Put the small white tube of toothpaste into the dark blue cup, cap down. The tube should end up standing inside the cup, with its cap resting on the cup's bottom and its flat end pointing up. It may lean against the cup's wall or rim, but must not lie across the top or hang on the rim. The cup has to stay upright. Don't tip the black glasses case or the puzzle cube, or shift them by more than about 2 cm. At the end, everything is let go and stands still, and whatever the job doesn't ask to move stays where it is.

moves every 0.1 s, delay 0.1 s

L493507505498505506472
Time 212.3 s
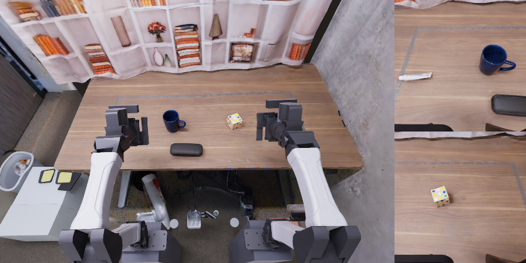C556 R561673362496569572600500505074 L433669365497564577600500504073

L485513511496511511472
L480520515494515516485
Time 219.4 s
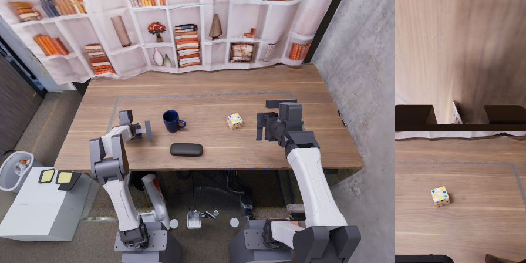C556 R561673362496569572600500505074 L400724404482584551515554417014

L505502501500501499495
L505501501500501499495
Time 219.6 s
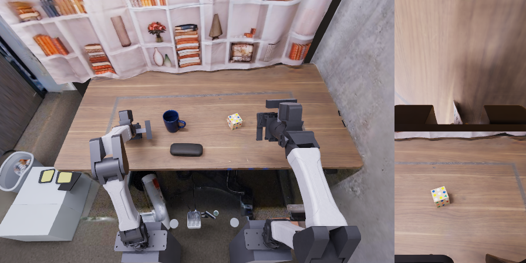C556 R561673362496569572600500505074 L400724404482584552515554417014

L505502501500501499507
L504501501
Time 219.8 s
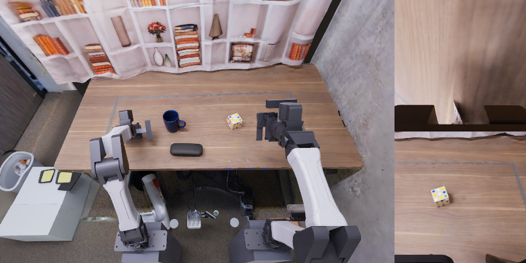C556 R561673362496569572600500505074 L401724404482584552515554417013

L503502500
L502502500
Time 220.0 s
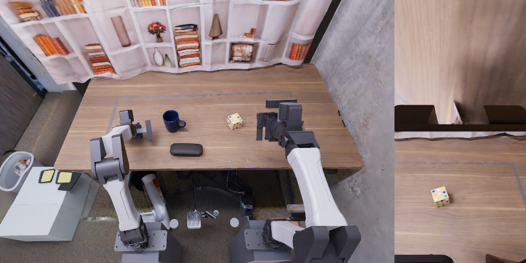C556 R561673362496569572600500505074 L401724404483584552515554417013

L501502499
L502502500
L501502499
L501502499
hold
L501502499
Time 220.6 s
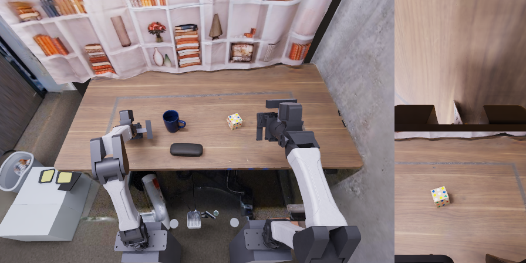C556 R561673362496569572600500505074 L401724405483584552515554417013

L500501499
L500502498
L500502498
L500502498
L500502498
L500501498
L500501498
L500501498
L500502498
L500501499
L500501498
L503494498500500497500
L507486498500500493500
L514474497502499486500
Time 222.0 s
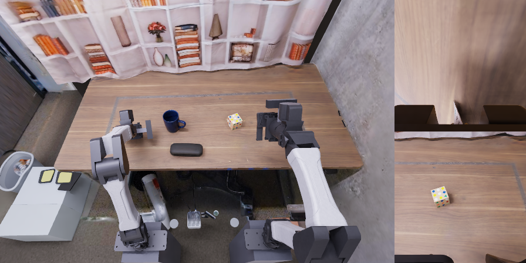C556 R561673362496569572600500505074 L402724404484584552515554417013

L519463499505498480500
L521452502509496477500
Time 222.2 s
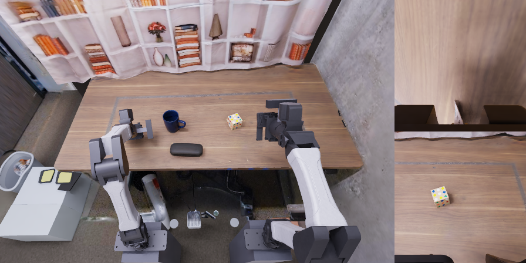C556 R561673362496569572600500505074 L406723402493587549520549415013

L521442506511495476500
L521431509514494477500
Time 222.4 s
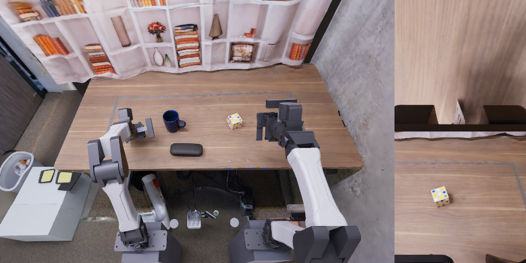C556 R561673362496569572600500505074 L412722399506588547527543414013

L521421513516493478500
L508427516516493487500
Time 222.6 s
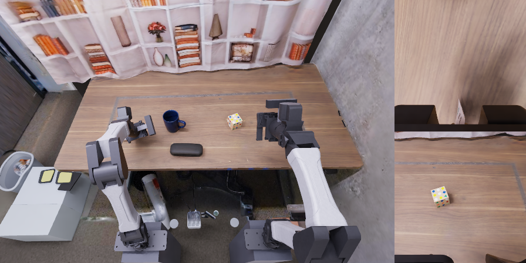C556 R561673362496569572600500505074 L416719399515587547533540415013

L509424516517493488500
L513424511516493486500
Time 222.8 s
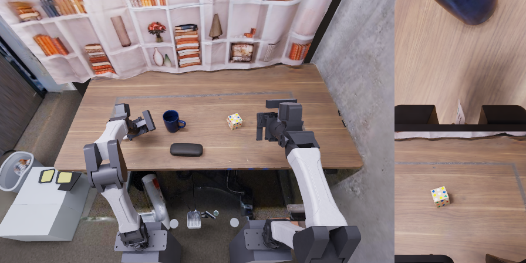C556 R561673362496569572600500505074 L420713399523583550539539417013

L519419508515492483500
L510426511515493489500
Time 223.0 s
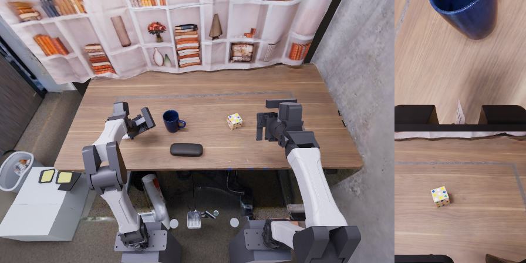C556 R561673362496569572600500505074 L425707398532579553547535419013

L513425511515493488500
L520426507514493486500
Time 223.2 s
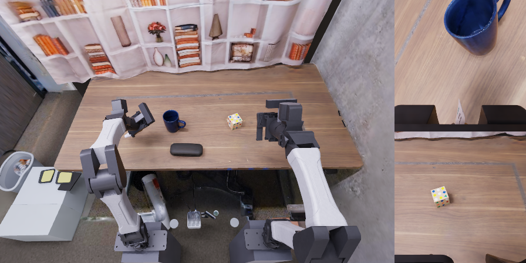C556 R561673362496569572600500505074 L428702399537574556552533421013

L528421505514493483500
L518429506514494489500
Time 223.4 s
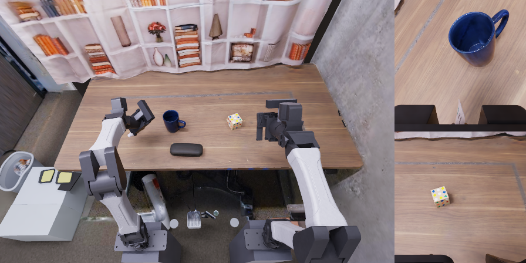C556 R561673362496569572600500505074 L433697399543569558557529423013

L519428505514493488500
L521429504514492486500
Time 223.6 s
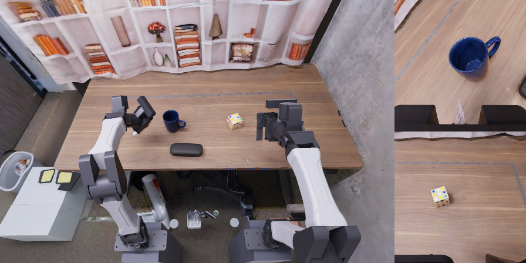C556 R561673362496569572600500505074 L437691399548564560560526424013

L528426501514492482500
L533426497513492480500
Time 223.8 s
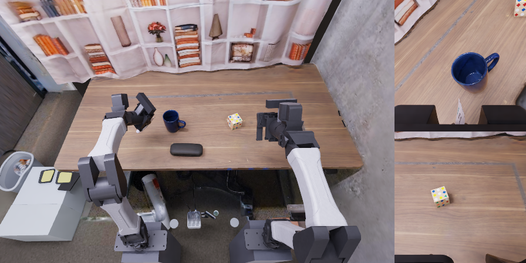C556 R561673362496569572600500505074 L443684400553556564564524427013

L533433493510492478500
L532440491508492478500
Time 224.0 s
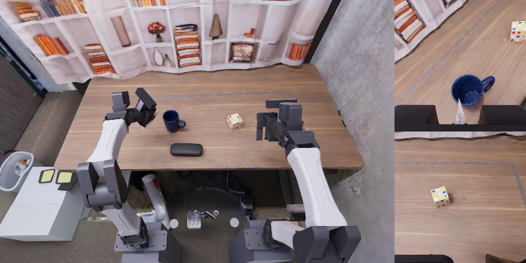C556 R561673362496569572600500505074 L448677400557548567566521428013

L518454492505492485500
L504464493504493492500
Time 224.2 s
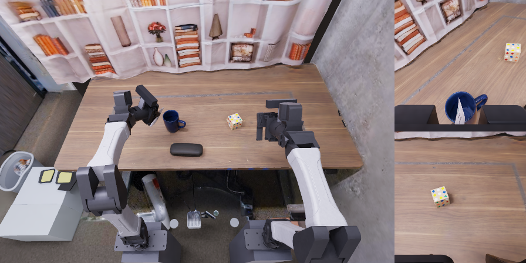C556 R561673362496569572600500505074 L454672399561540568569514429013

L493470498505493498500
L489471500507493501500
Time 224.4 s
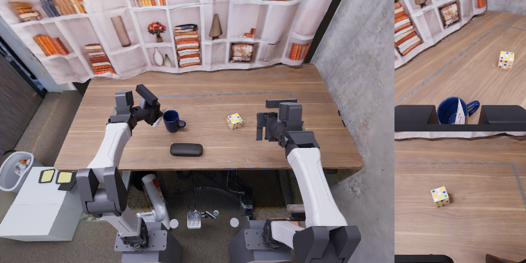C556 R561673362496569572600500505074 L456672398563539567571508430013

L489470501508494502500
L488470501509494503500
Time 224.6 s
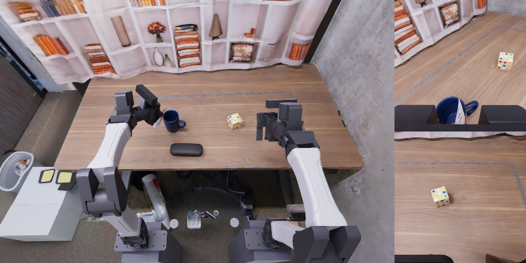C556 R561673362496569572600500505074 L456671398563538568571507430013

L488473502508494503500
L490481502506495503500
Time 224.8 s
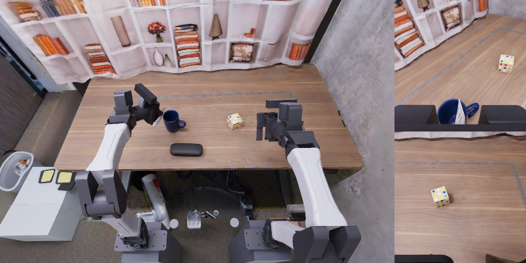C556 R561673362496569572600500505074 L456666397562535570572511431013

L493492503503497502500
L495498504
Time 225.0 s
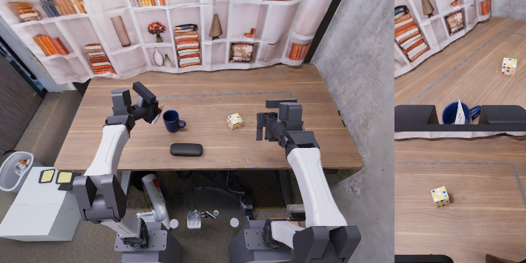C556 R561673362496569572600500505074 L455664397560535572573513433013

L496499503
L497498503
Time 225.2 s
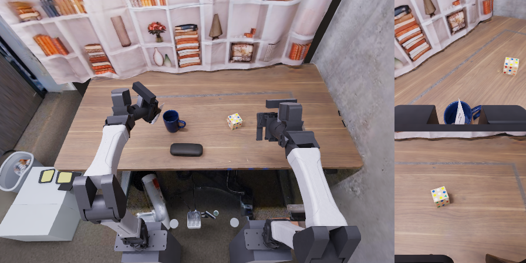C556 R561673362496569572600500505074 L454664397559535573573514433013

L498498502
L499498502
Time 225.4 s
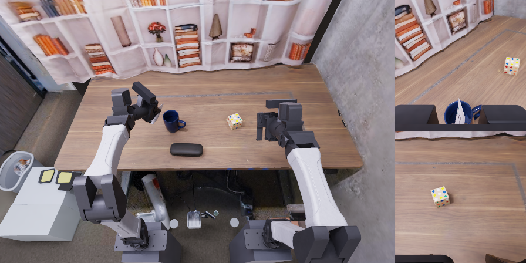C556 R561673362496569572600500505074 L454664397559535573574514434013

L499498502
L500498502
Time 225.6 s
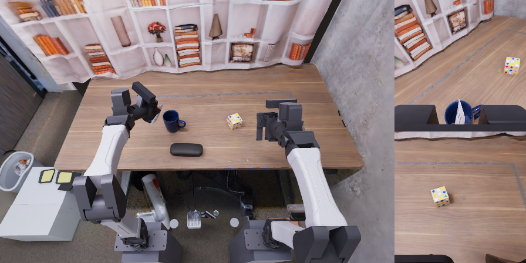C556 R561673362496569572600500505074 L454664397559535573574514434013

L500498502
L500498502
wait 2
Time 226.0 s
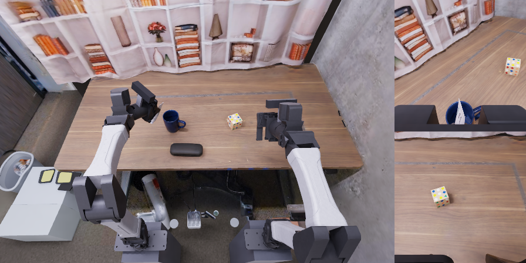C556 R561673362496569572600500505074 L454664397559535573574514434013

L501502500
L501503500
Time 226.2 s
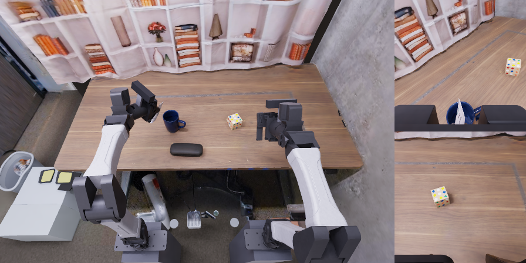C556 R561673362496569572600500505074 L454663397559534573574515434013

L501502500
L501503500
L501503500
L510499512499500496500
L519495523499499492500
L519495521498499491500
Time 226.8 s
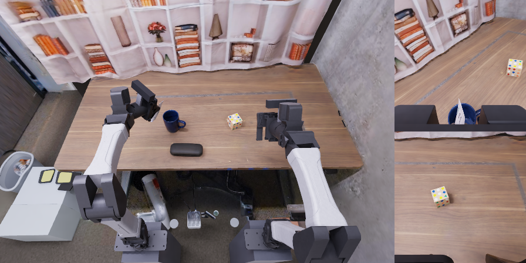C556 R561673362496569572600500505074 L454662400559533574574515435013

L525496520497499489500
L529495524497499487500
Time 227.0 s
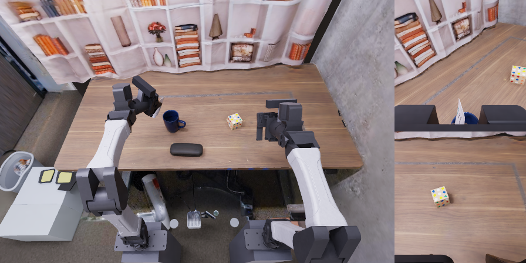C556 R561673362496569572600500505074 L456661405560529575575512435013

L529496525497499487500
L529507524495499486500
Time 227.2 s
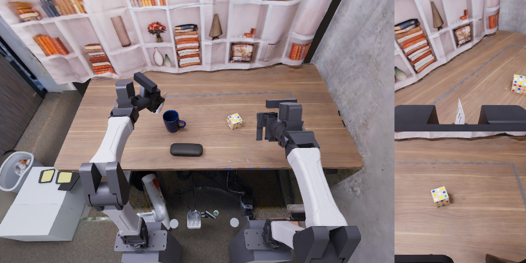C556 R561673362496569572600500505074 L460660411561524575576509436013

L527515524495499486500
L519526516494499486500
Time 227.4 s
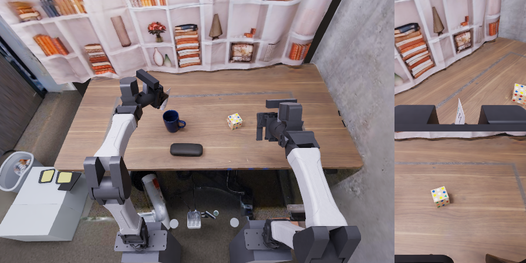C556 R561673362496569572600500505074 L462660416562519576577505436013

L512534506493499487500
L506537496493500489500
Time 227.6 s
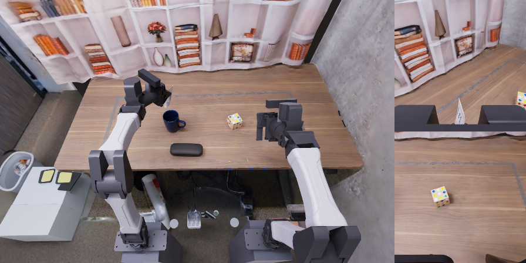C556 R561673362496569572600500505074 L464662420562513577578502437013

L504544491490500490500
L503552489489501493500
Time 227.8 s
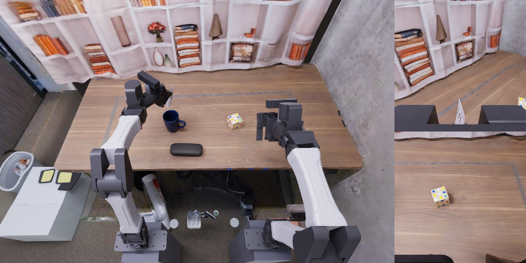C556 R561673362496569572600500505074 L464665419563510577577499436013

L499554489490500495500
L497557489491500496500
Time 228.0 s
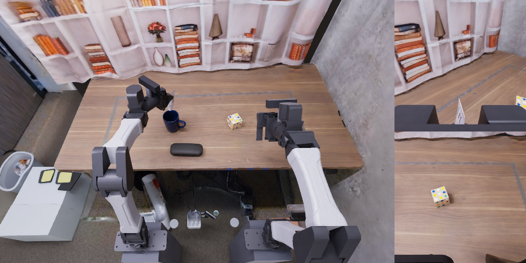C556 R561673362496569572600500505074 L464671419564510576577497436013

L496555489492500497500
L497552489491500498500
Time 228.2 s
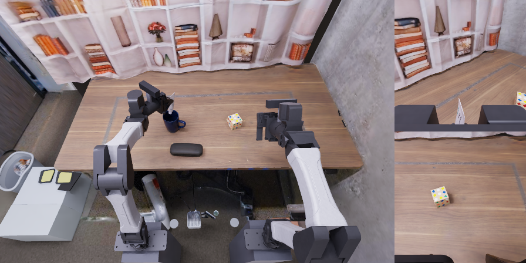C556 R561673362496569572600500505074 L464675418564509577577496436013

L498546488491500498500
L499538489493500498500
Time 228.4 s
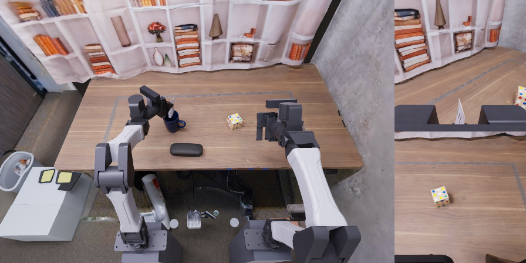C556 R561673362496569572600500505074 L463682418563511577577495437013

L499533490494500498500
L499532490493500498500
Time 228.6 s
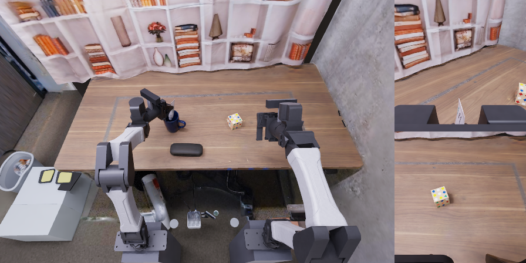C556 R561673362496569572600500505074 L463685418564510577577495437013

L500529490493500498500
L500527490493500498500
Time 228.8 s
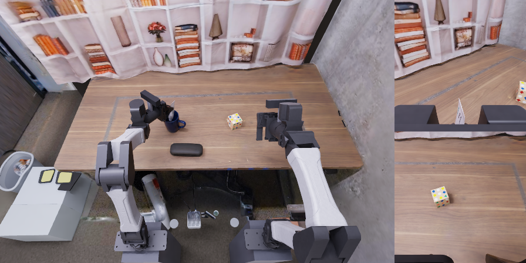C556 R561673362496569572600500505074 L462686417564510577577495437013

L500526490494501498500
L500527490493500498500
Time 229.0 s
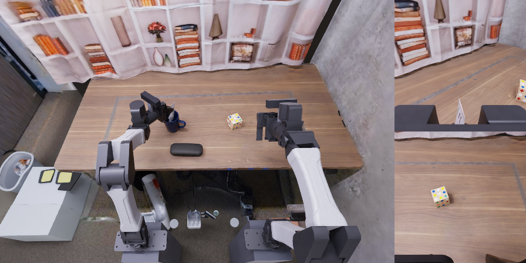C556 R561673362496569572600500505074 L462687417564510576577495436013

L499529490493500498500
L500527490493500498500
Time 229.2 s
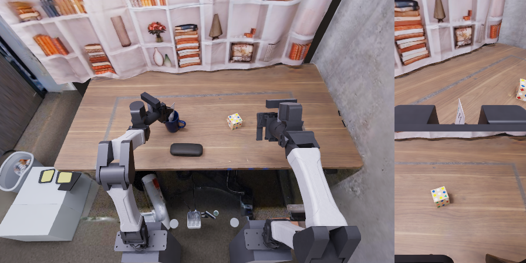C556 R561673362496569572600500505074 L462689417564510576577495436013

L500523490493500498500
L500520490493500499500
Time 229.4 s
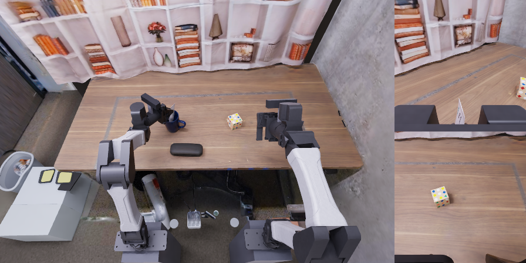C556 R561673362496569572600500505074 L462690417564510576577495436013

L501518491494500499500
L501518491494500499500
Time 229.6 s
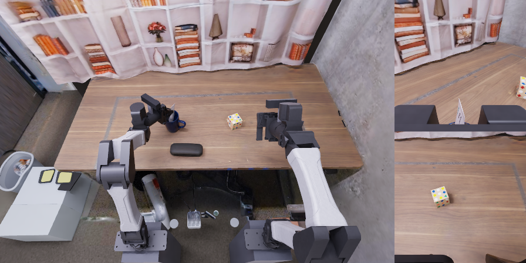C556 R561673362496569572600500505074 L462690417564510576577495436013

L501518491494500499500
L501514492495500499500
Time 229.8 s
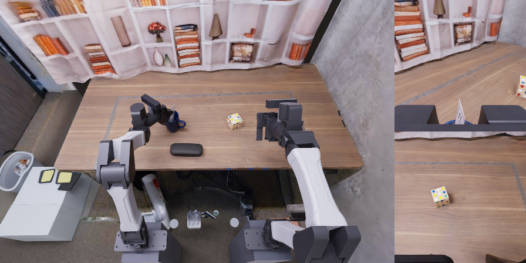C556 R561673362496569572600500505074 L462692416564511576577494436013

L501509495496500499500
L500505497
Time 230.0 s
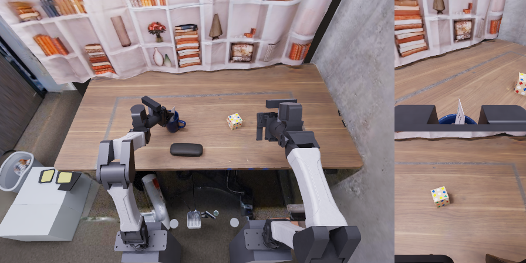C556 R561673362496569572600500505074 L462694415564513576577492437013

L500503499
L500502499
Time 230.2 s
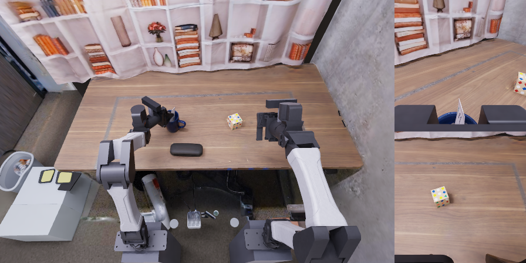C556 R561673362496569572600500505074 L462694415564513576577491437013

hold
hold
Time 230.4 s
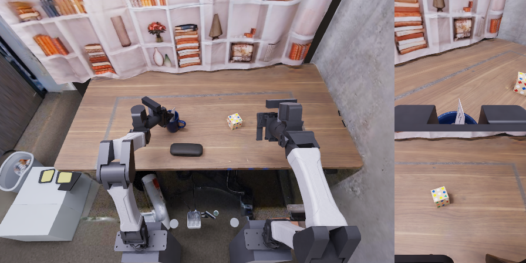C556 R561673362496569572600500505074 L462695415564514576577490437013

hold
hold
L500500500500500500514
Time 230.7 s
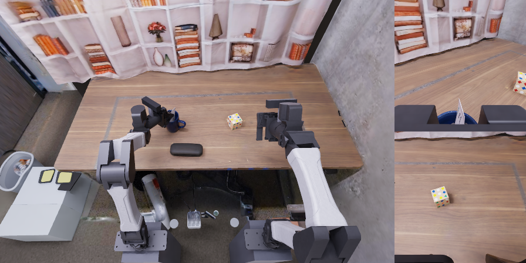C556 R561673362496569572600500505074 L462695415564514576577490437013

L500500500500500500508
L500500500500500500509
